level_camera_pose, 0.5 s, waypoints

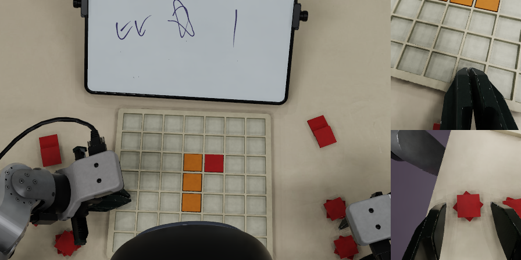R 220 840 197, -55 82 -17, -29 0 96, 46. L -83 850 259, 69 70 16, 22 0 -97, 2. Camera 864, 2 92 39, 100 -2 0
R555710299445582483471500596046 L479712315569570516522500403002

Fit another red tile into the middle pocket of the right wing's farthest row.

R556712300445582482469500595036 L479713314569571515523499403002
